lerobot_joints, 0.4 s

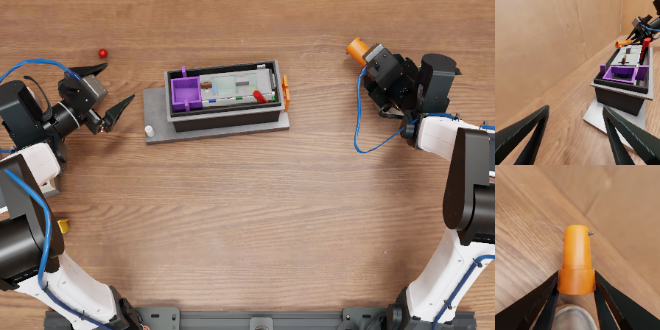R joints -6 119 60 26 -24 -47, 523 -241 61, 81 31 -50, 55 -68 48, 43. L joints 24 109 50 30 64 45, 441 279 129, 71 -67 -21, -70 -65 -29, 74. Camera 28 35 895, 31 -1 -95, 0 -100 1
{"right_j1.pos": -6.3, "right_j2.pos": 119.2, "right_j3.pos": 59.9, "right_j4.pos": 26.4, "right_j5.pos": -23.8, "right_j6.pos": -47.4, "right_grip.pos": 46, "left_j1.pos": 23.5, "left_j2.pos": 109.5, "left_j3.pos": 50.3, "left_j4.pos": 29.8, "left_j5.pos": 64.3, "left_j6.pos": 44.7, "left_grip.pos": 80}

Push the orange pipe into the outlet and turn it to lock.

{"right_j1.pos": -5.7, "right_j2.pos": 118.5, "right_j3.pos": 55.1, "right_j4.pos": 32.8, "right_j5.pos": -35.9, "right_j6.pos": -66.3, "right_grip.pos": 0, "left_j1.pos": 23.5, "left_j2.pos": 109.5, "left_j3.pos": 50.3, "left_j4.pos": 29.8, "left_j5.pos": 64.3, "left_j6.pos": 44.7, "left_grip.pos": 79}
